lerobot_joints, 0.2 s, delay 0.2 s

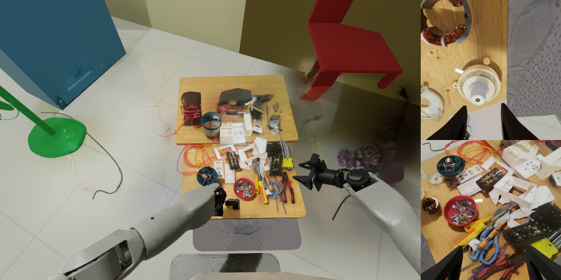R joints 9 -44 17 86 -15 -6 41, 470 -301 255, 44 63 -64, 82 -57 0, 61. L joints 18 22 -68 -70 -31 41 49, 366 42 71, -2 -1 -100, -100 5 2, 33. Torso joints -414. Base. Camera 158 59 1059, 50 0 -86, -1 -100 -1
{"right_j1.pos": 9.2, "right_j2.pos": -44.1, "right_j3.pos": 17.2, "right_j4.pos": 85.6, "right_j5.pos": -14.6, "right_j6.pos": -5.7, "right_j7.pos": 40.6, "right_grip.pos": 67, "left_j1.pos": 17.8, "left_j2.pos": 21.9, "left_j3.pos": -67.6, "left_j4.pos": -69.7, "left_j5.pos": -31.3, "left_j6.pos": 40.5, "left_j7.pos": 49.4, "left_grip.pos": 36, "t1.pos": -414.2, "forward.pos": 0.0, "left.pos": 0.0, "turn_left.pos": 0.0}

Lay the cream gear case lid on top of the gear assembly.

{"right_j1.pos": 9.2, "right_j2.pos": -44.1, "right_j3.pos": 17.2, "right_j4.pos": 85.6, "right_j5.pos": -14.6, "right_j6.pos": -5.7, "right_j7.pos": 40.6, "right_grip.pos": 69, "left_j1.pos": 24.6, "left_j2.pos": 24.3, "left_j3.pos": -75.0, "left_j4.pos": -70.1, "left_j5.pos": -39.2, "left_j6.pos": 22.4, "left_j7.pos": 55.4, "left_grip.pos": 56, "t1.pos": -414.2, "forward.pos": -0.1, "left.pos": 0.0, "turn_left.pos": 0.0}
